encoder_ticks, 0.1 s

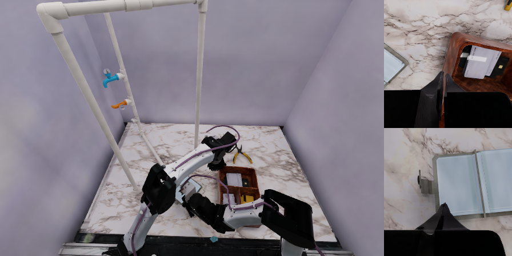R joints 68 107 46 30 18 9, 212 99 29, 59 64 -50, 74 -68 1, 0. L joints -47 126 120 -62 -15 -58, 347 -49 122, 42 -8 -90, 18 -97 17, 0. Camera -85 68 834, 71 0 -71, 2 -100 1
2820,3269,2570,2393,2252,2148,0,1509,3480,3408,1338,1879,1393,0

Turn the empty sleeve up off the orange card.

2826,3293,2564,2424,2270,2161,0,1572,3429,3358,1285,1950,1301,0
